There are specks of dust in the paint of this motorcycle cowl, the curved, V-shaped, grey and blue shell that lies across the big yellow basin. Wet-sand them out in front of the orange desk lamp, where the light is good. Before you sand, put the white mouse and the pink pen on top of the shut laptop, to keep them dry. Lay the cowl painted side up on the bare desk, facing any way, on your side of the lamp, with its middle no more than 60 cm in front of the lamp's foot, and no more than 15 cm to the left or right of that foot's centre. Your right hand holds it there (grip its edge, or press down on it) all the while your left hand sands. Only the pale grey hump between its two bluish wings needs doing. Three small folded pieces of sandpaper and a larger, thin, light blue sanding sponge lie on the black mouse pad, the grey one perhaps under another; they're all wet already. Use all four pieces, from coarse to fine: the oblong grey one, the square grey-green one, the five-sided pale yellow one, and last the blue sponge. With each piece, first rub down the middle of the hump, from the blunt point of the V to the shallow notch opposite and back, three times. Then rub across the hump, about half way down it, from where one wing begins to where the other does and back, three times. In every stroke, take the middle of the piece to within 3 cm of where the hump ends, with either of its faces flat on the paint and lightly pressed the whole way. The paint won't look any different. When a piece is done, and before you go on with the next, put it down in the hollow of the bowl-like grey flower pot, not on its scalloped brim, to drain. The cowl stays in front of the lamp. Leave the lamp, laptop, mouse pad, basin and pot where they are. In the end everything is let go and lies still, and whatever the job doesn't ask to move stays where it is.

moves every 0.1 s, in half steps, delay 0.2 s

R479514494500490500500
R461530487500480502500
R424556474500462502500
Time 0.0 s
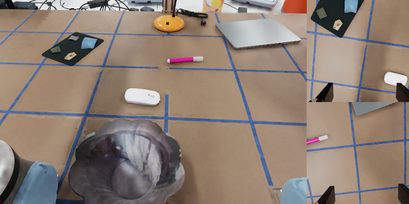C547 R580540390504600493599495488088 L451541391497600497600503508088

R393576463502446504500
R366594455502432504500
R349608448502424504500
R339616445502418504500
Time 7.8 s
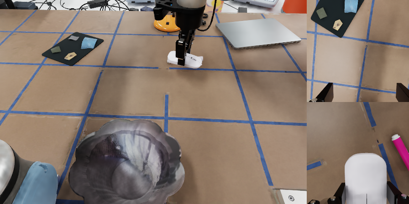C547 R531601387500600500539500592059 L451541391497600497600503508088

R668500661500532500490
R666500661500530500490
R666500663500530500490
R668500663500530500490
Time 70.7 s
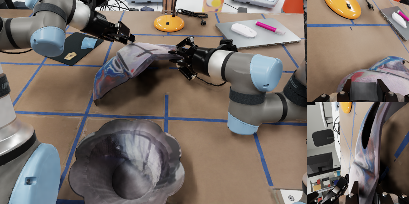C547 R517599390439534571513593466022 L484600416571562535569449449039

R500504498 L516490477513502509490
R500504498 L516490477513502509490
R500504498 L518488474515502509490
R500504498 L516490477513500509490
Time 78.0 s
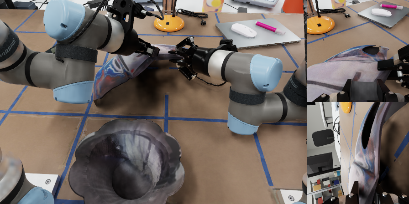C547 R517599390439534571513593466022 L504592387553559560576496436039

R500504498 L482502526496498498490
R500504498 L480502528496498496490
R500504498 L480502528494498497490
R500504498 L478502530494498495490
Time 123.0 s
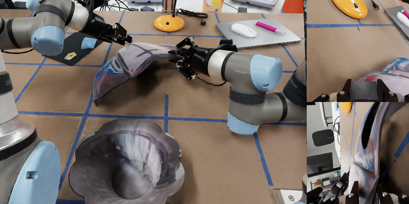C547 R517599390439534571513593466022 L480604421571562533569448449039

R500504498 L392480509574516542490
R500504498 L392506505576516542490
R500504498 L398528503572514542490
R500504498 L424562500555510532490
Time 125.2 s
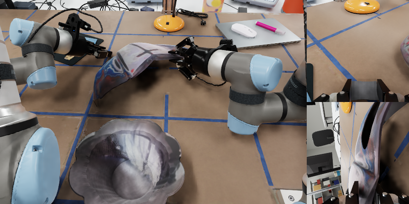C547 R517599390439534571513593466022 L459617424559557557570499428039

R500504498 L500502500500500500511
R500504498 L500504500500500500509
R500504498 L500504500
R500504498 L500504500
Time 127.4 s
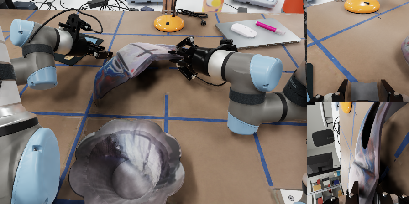C547 R517599390439534571513593466022 L459618424559557557569499428049

R500504498 L500494498
R500504498 L500494498
R500504498
R500504498
R500504498
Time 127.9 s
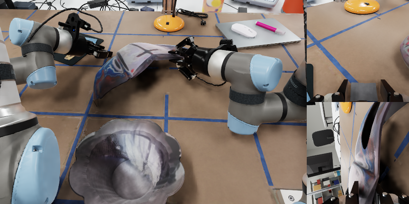C547 R517599390439534571513593466022 L459617424559557557570499428049

R500504498
R500504498
R500504498
R500504498
R500504498 L500504502
R500504498 L500504502
R500504498 L500504502
R500504498 L500504502
R500504498
R500504498
R500504498
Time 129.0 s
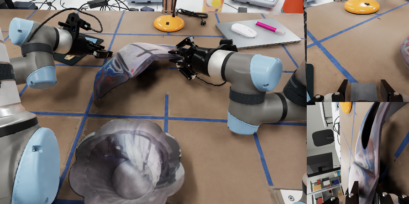C547 R517599390439534571513593466022 L459617424559557557570499428049

R500504498
R500504498
R500504498
R500504498 L502500498502500500460
R500504498 L502500498502500500460
R500504498 L502500498502500500460
R500504498
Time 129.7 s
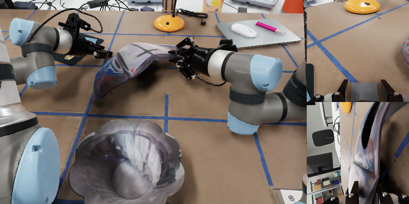C547 R517599390439534571513593466022 L459617424559557557570500428049

R500504498 L502500498500500500462
R500504498 L500500500500500500462
R500504498 L500500500500500500462
R500504498
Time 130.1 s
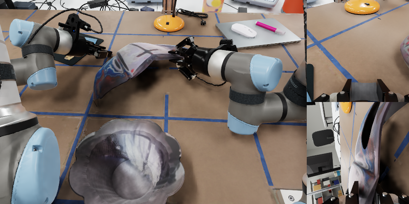C547 R517599390439534571513593466022 L459617424559557557570500428039

R500504498
R500504498
R500504498
R500504498
R500504498
R500504498
R500504498
R500504498
R500504498
R500504498
R500504498
R500504498 L502476498
R500504498 L504452496500502498490
R500504498 L516430471497506492490
R500504498 L530414447497512484490
R500504498 L547404412494520474490
R500504498 L562400382493526464490
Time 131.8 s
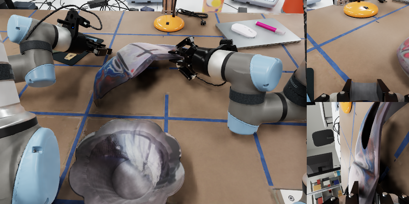C547 R517599390439534571513593466022 L460613423560556556569499427039

R500504498 L573398365493528460490
R500504498 L576400357492530456490
R500504498 L571416370493526460490
R500504498 L563432386495522466490
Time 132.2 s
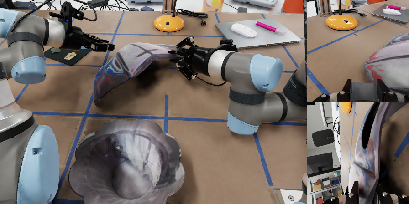C547 R517599390439534571513593466022 L466602410572550548561489421039

R500504498 L551464415496516474490
R500504498 L541492438497510482490
R500504498 L529510461499506490490
R500504498 L520520476499504494490
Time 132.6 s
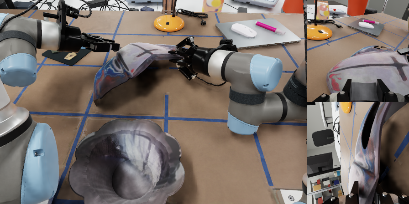C547 R517599390439534571513593466022 L474593396583539539550478416039

R500504498 L513518487
R500504498 L509514491
R500504498 L506508496
R500504498 L504504496
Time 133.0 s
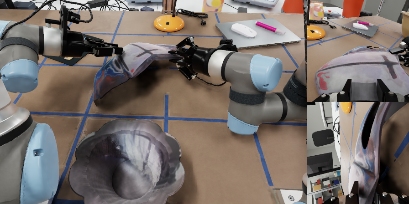C547 R517599390439534571513593466022 L477595393585537538548476415039

R500504498
R500504498
R500504498
R500504498
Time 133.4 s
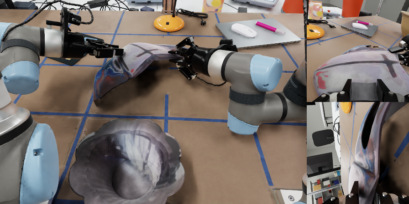C547 R517599390439534571513593466022 L477596392585536537547476415039

R500504498
R500504498
R500504498 L500502502
R500504498
R500504498 L500502502
R500504498 L500504502
R500504498
R500504498 L500504500
R500504498
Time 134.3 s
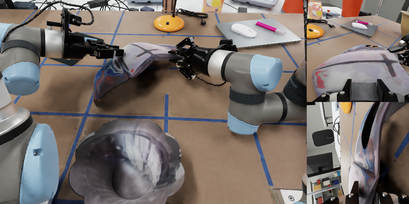C547 R517599390439534571513593466022 L478596392585536537547476415039

R500504498 L502504500
R500504498
R500504498
R500504498 L502504500
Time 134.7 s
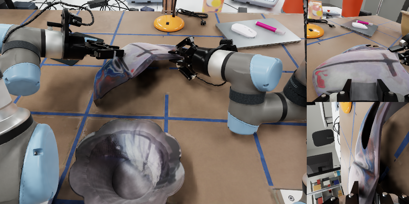C547 R517599390439534571513593466022 L478597392585536537547476415039

R500504498
R500504498 L500504498
R500504498 L500500500
R500504498
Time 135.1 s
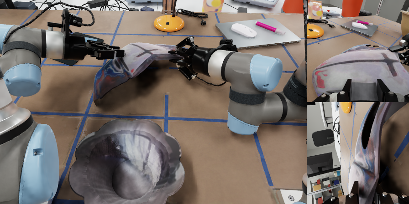C547 R517599390439534571513593466022 L478597392585536537547476415039

R500504498 L500498500
R500504498 L498496498
R500504498 L498496498
R500504498 L498496498
R500504498 L498496498
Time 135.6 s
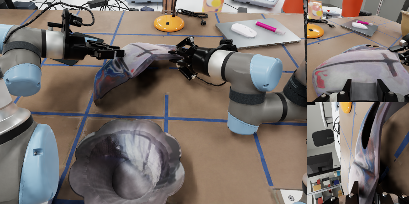C547 R517599390439534571513593466022 L478597392585536537547476415039

R500504498 L500496500
R500504498 L504496502
R500504498 L511496507502500502490
R500504498 L519498510
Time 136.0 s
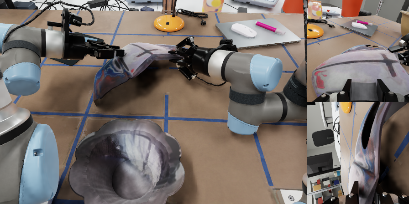C547 R517599390439534571513593466022 L478596392585536537547476415039

R500504498 L525498514502500504490
R500504498 L529500516
R500504498 L530500518498498504490
R500504498 L529500516
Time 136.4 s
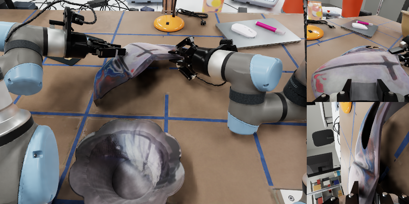C547 R517599390439534571513593466022 L480596393585537538547477415039

R500504498 L529502516498498504490
R500504498 L530502518497498506490
R500504498 L527504514499500506490
R500504498 L527502514497500506490
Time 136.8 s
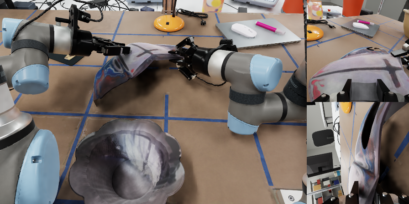C547 R517599390439534571513593466022 L483595395584538538548478415039

R500504498 L527502514495500506490
R500504498 L523502512495500506490
R500504498 L527502514493500509490
R500504498 L534500517493498511490
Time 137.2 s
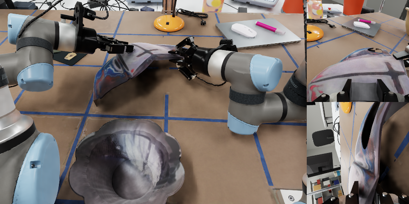C547 R517599390439534571513593466022 L485595397583540538549478416039

R500504498 L536502517491498513490
R500504498 L531500515491498513490
R500504498 L527500516489498515490
R500504498 L525500514489498515490
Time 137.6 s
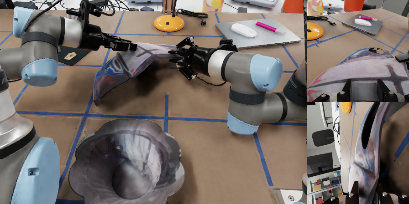C547 R517599390439534571513593466022 L488595399581545537551478417039

R500504498 L525500514487498515490
R500504498 L529500516486498519490
R500504498 L529502516486498519490
R500504498 L525504514488498519490
